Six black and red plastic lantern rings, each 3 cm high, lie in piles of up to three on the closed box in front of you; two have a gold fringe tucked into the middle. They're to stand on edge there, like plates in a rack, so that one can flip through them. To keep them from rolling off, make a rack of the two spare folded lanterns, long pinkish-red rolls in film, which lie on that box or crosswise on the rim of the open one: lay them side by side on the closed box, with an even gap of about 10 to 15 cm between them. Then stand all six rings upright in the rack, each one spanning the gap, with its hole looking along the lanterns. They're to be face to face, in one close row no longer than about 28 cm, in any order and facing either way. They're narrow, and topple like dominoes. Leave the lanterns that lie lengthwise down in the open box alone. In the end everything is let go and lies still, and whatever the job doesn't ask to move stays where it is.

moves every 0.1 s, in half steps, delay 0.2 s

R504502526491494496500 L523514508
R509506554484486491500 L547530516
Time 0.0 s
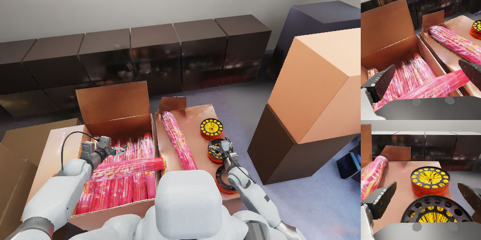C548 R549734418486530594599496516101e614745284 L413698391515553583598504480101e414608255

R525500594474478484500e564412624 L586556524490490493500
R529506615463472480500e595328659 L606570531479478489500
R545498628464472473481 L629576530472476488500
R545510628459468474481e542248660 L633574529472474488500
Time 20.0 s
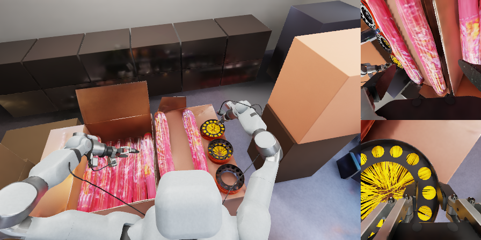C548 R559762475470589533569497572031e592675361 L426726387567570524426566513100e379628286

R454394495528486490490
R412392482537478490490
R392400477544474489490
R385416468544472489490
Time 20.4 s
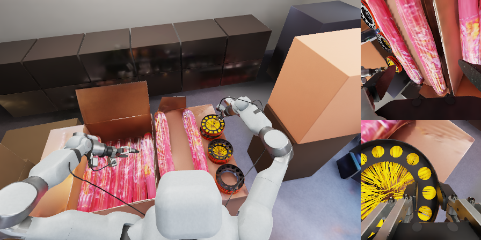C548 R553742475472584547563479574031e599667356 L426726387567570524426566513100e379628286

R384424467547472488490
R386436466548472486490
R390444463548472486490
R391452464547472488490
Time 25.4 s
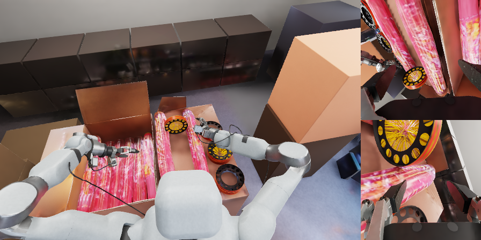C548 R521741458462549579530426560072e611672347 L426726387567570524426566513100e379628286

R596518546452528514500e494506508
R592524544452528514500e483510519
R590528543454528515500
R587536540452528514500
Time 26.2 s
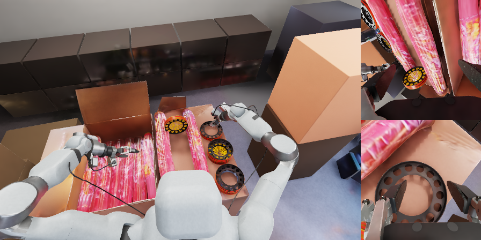C548 R551754472469587539564489576072e600674356 L426726387567570524426566513100e379628286

R543524516490510502500
R524510510
R506500502
hold
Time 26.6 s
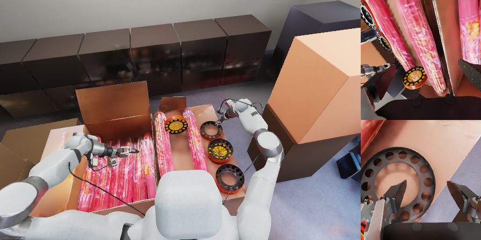C548 R560758475469589533569497572072e593678362 L426726387567570524426566513100e379628286

hold
R500518500
R500536500
R501546498
R500544500
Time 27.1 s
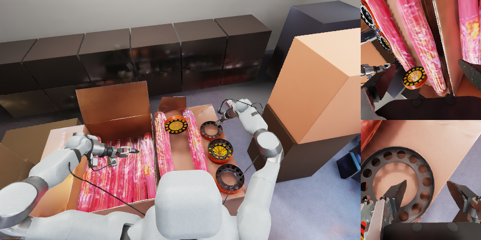C548 R560761475469589533569497572072e592679362 L426726387567570524426566513100e379628286

R501538503
R500536500
R502520501502500501460
R502508501502500501460
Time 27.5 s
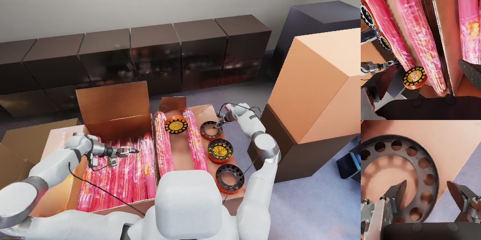C548 R559769475470589533569497572072e591683363 L426726387567570524426566513100e379628286

R501500503500500500460e495492502
R497500501500500500460e492492503
R502500501501498498466
R503500499501498498466
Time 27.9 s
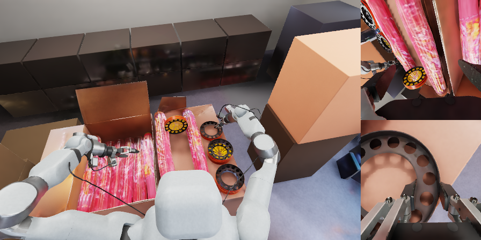C548 R559770475469589533569497572035e591684363 L426726387567570524426566513100e379628286

R504500500500500500467
hold
hold
hold
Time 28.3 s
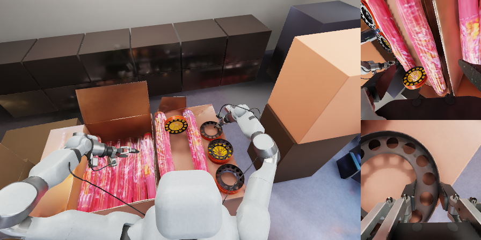C548 R559770475469589533569497573035e591683363 L426726387567570524426566513100e379628286

hold
R502472501503500499490
R503444503505498498490
R499398506520490494468
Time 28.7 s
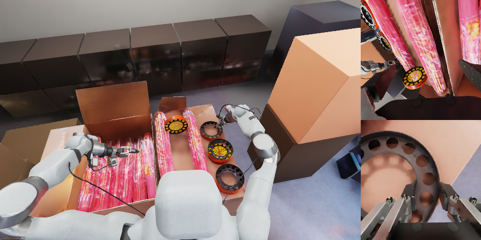C548 R560769475469589534569496572033e593681362 L426726387567570524426566513100e379628286

R492372508537482490468
R473362497546474489468
R454370485549470488490
R433382473549470487490
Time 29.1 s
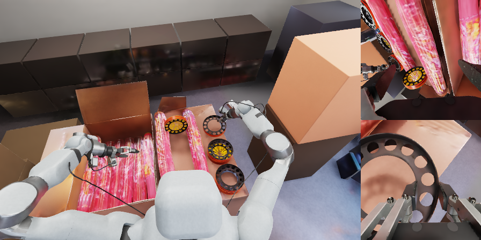C548 R563747477473582551561474575033e603671353 L426726387567570524426566513100e379628286

R426390466549472487490
R406404455549470487490
R399410452549470487490e542504453
R386426442547470488490e533514464
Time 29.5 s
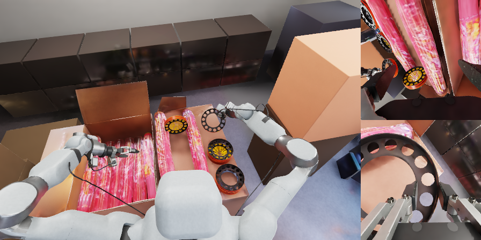C548 R552725472470562573543441568033e614664341 L426726387567570524426566513100e379628286

R378430440549470488490
R367448434548470486490
R366456431547472488490
R363476430544474489490
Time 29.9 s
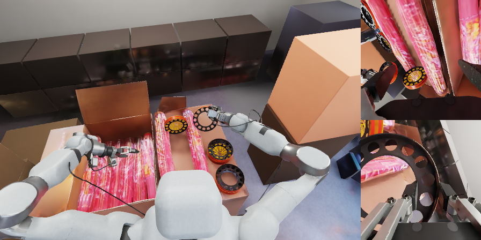C548 R531712462461537584523415548033e619666336 L426726387567570524426566513100e379628286

R360494431542474488490e480526535
R359518437539476486490e466536553
R364530446538478488490
R381554462533480490490
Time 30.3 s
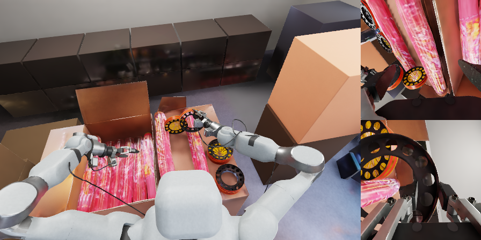C548 R506709450449513585508402520033e615669342 L426726387567570524426566513100e379628286

R402576479527482492490
R447578506516490494490
R477566518509496495490
R497530518e488530512
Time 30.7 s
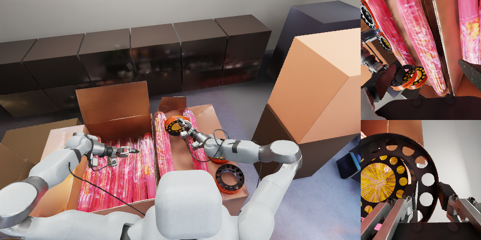C548 R486721444439500579501400501033e605676353 L426726387567570524426566513100e379628286

R498512506e498518504
R497496501
R497492501
R497494501
